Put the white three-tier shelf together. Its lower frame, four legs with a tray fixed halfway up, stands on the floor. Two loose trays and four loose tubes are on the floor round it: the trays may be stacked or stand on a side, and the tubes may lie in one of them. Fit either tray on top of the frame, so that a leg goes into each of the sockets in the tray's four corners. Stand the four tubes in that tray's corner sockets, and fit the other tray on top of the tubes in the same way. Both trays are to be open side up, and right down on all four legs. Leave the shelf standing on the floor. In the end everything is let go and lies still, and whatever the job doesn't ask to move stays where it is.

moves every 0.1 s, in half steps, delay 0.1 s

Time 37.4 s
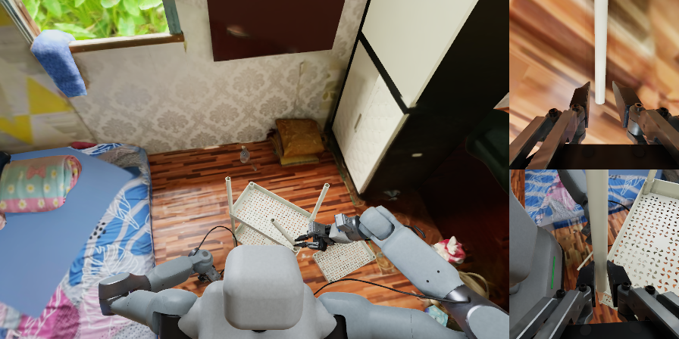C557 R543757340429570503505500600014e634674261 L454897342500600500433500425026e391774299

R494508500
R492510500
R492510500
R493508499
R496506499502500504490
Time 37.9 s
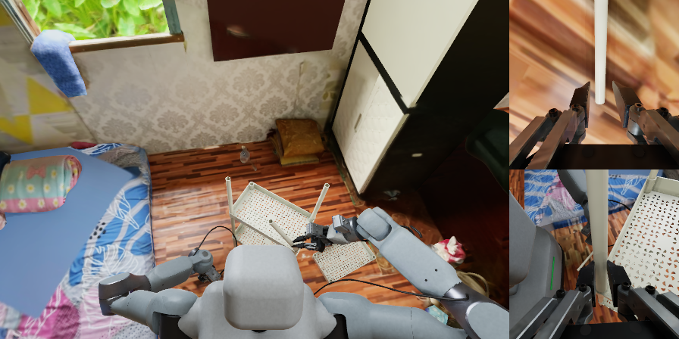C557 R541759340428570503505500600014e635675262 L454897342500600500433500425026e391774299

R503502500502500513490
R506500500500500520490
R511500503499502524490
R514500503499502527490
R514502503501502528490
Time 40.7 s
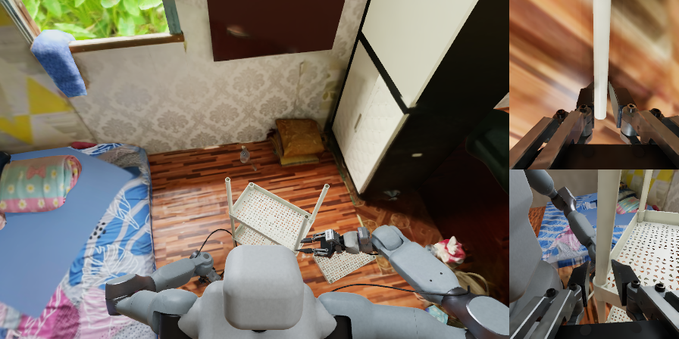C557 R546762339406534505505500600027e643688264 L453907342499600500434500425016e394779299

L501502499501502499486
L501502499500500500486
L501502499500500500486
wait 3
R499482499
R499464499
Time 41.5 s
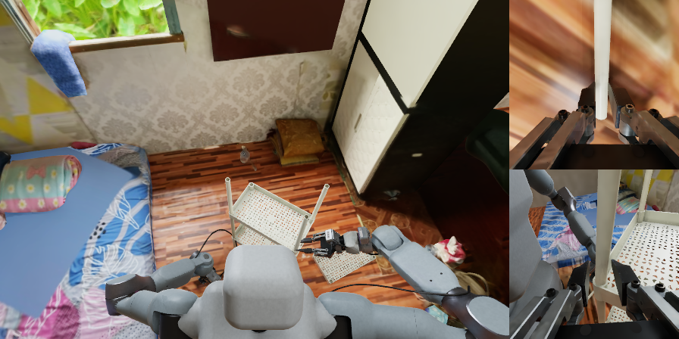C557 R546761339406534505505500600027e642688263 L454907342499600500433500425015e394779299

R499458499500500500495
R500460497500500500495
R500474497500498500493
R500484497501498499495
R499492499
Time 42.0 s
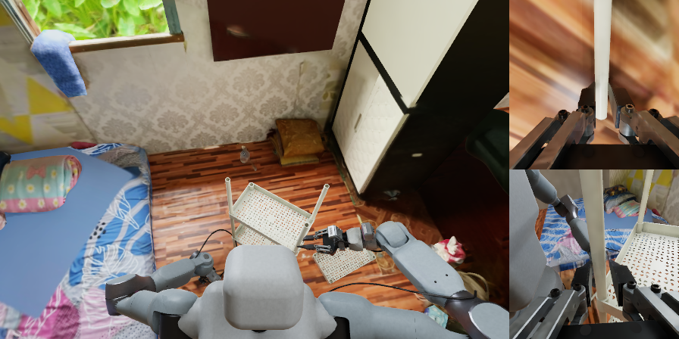C557 R546752339406534504504500600019e640684260 L454907342499600500433500425015e394779299

hold
hold
hold
hold
hold
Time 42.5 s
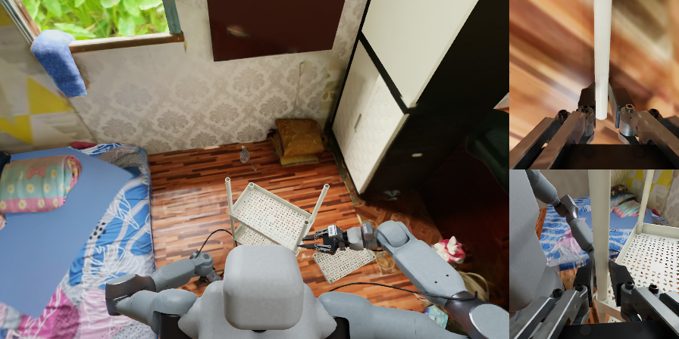C557 R546752339406534504504500600019e639683259 L454907342499600500433500425015e394778299

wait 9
R504498501500500500509 L489476509497496492490
R508496500500500500509 L476450522494494486490
R530490498500500500506 L448424558494486478490
R550484500 L441408582494478466490
R562510504497520500500 L430402596492474465490
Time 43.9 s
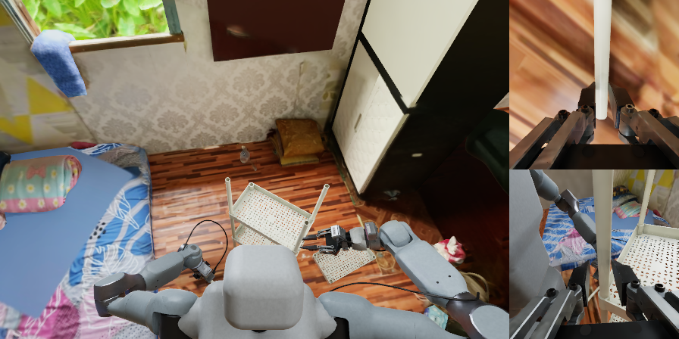C557 R550749338406534503504500600026e637680257 L448894348519598493441506420015e387769298

R567536503496538499500 L433404596492474465490
R568560496492546500500 L441400596495472468490
R565570496493550502500 L444398593494472469490
R568580496492552503500e482498458 L458392590494474469490
R568584496492552503500e495516459 L464390590495474470490
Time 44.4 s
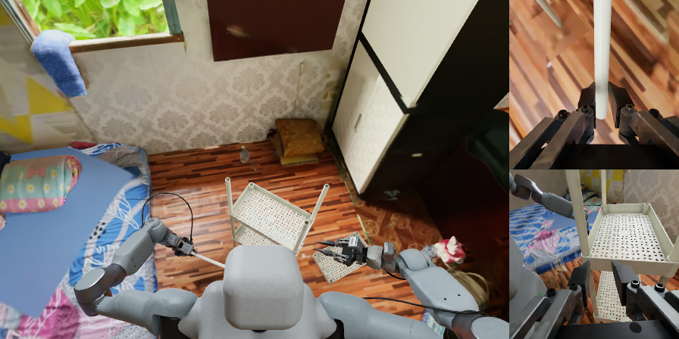C557 R566762339413535535539503592026e629672250 L438870367549587493462513408015e381759297

R571584501494552503500 L476386585498476473490
R572586500493550504500 L485384582497476475490
R575592500492550503500e521538487 L500380575498480476490
R578598500492550503500e526552481 L507380573499480477490
R578598505493552504500 L523378566501482479490
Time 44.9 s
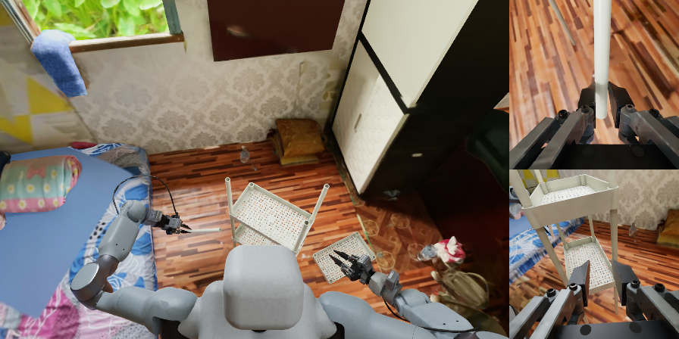C557 R588786340440536571579508561026e632680245 L437838388572570502488515402015e381755301

R579602504493550504500 L527378562500484480490
R579604504493550504500 L541376553500488483490
R581606505492550503500e534588491 L549376550501490484490
R577606507492550503500e528596488 L560378544501492484490
R577608510493550504500 L565380540501494487490
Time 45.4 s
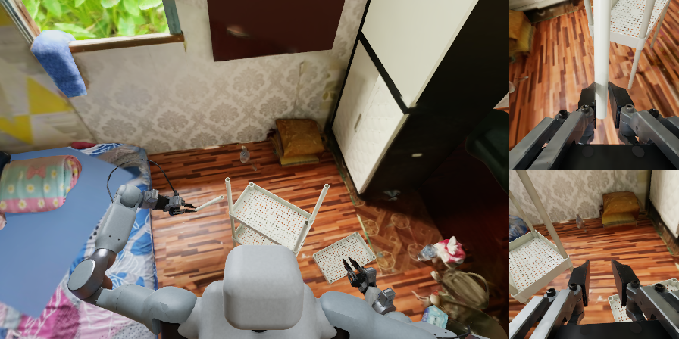C557 R609813343478540589597513518026e641699247 L447809401581558511503514401015e381752305

R572610511493548504500 L576382534501496487490e501480523
R575610514492548503500 L583382529503498489490e503480528
R571610518490548502500 L585392521500500492490
R567612517490548502500e503618508 L592392516500502492490
R561610520490548502500e471638453 L599396512500506492490
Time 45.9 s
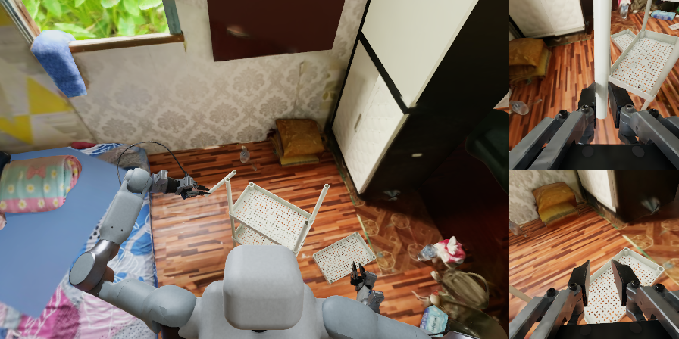C557 R627838346514546587596515477026e645725248 L465784408585551513508511401014e382750311

R564614523489550503500 L602398509498506493490
R557608530492550503500 L608406503496508493490
R557606530490548499500e398678453 L612412499496510493490
R552608527487548499500e379682473 L613428492493512493490e541484570
R557608524487552499500 L611440488491514495490e544478567
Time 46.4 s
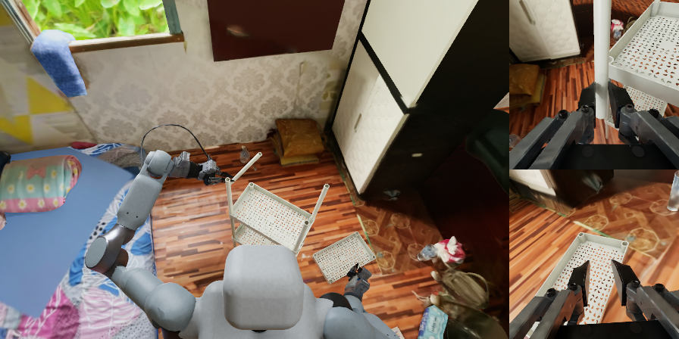C557 R641867351549556567576510436026e629764239 L492762409589546505503506400014e390750325

R549598530489548497500 L587470490490510496490
R536598526486544497500e380632571 L566492491491506495490
R523582516489534497500e381608558 L531504496494502497490
R517566505493528499500 L508502497
R516536498496516499500 Le491484497
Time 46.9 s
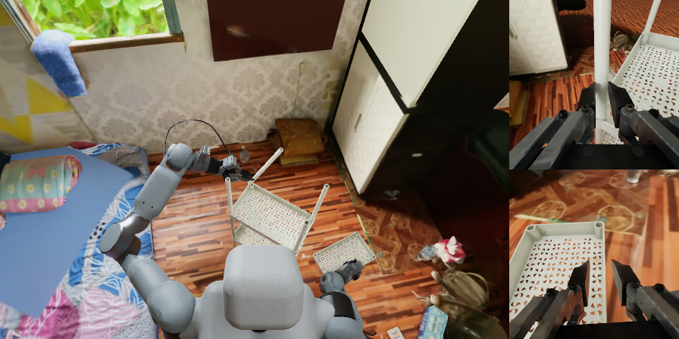C557 R650890357570560539548501412026e603796250 L510757407591542496496499400014e398749335

R507512498e479512510 Le491484497
R503504497e487506496 L496498502
R500504497 L499496501
hold
hold
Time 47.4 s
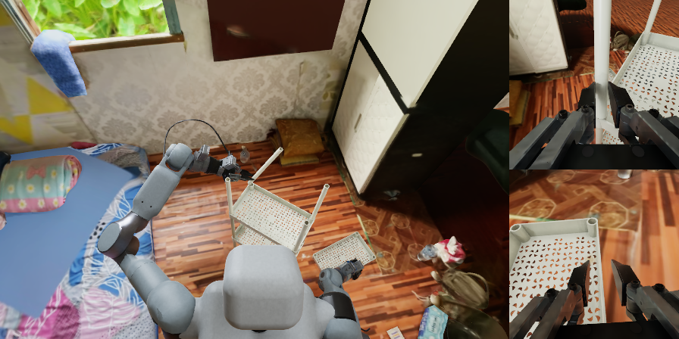C557 R652893357572560535543500410026e598799253 L510757407591542496496499400014e397747335

hold
hold
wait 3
L503502500
L504504498501500501490
L508506497
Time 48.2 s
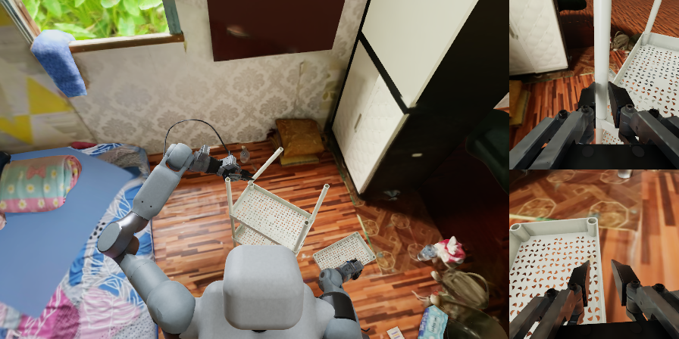C557 R651893357572560535544500410026e598799253 L510757407591542496497499400015e397747335

L508510497
L508512497e497486503
L510514496e496486502
L504512496500502500490
L504506498500502497490
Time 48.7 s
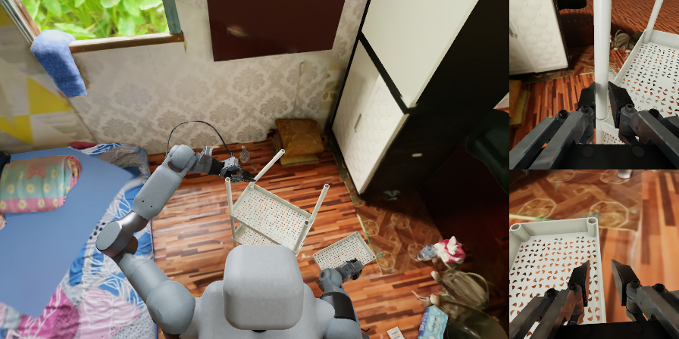C557 R651893357572560535544500410026e598799253 L512759407591542496496500400015e396746334

L499504499498500487490
L494504497497500480490
L489508500497500477490
L489506500497500475490
L486508500498500473490
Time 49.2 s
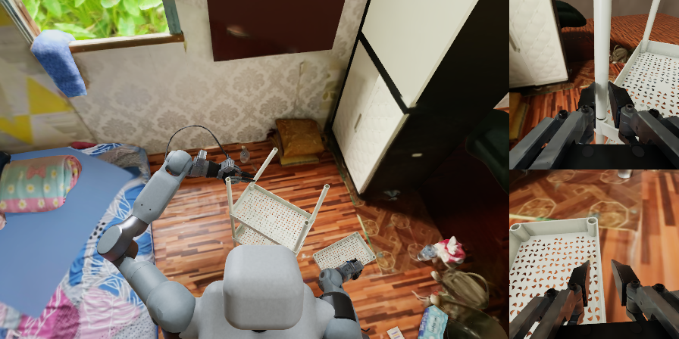C557 R651893357572560535544500410026e598799253 L511759407596528496495500400015e396751332

L486512500498500473490
L486514500497498475490
L489514500497498477490
L493512499497500483490e504518493
L494510500497502486490
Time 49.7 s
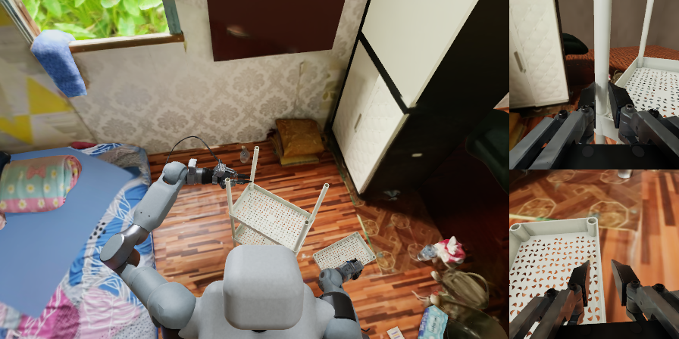C557 R651893357572560535544500410026e598799253 L507760407600505496496500400015e396759328

L499508499498502493490
L500508500
hold
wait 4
L501504499500500500504
L501506499
